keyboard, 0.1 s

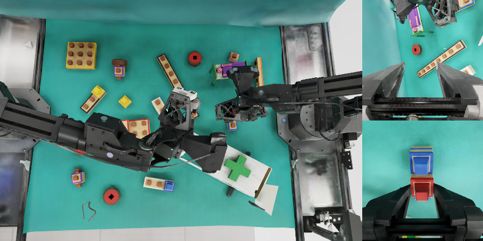R 214 783 159, 1 100 -1, 100 0 8, 30. L 54 565 130, 46 71 54, -12 65 -75, 48. Camera 826, 5 98 18, 100 -5 0

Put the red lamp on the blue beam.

R> f1 x30 L> x1
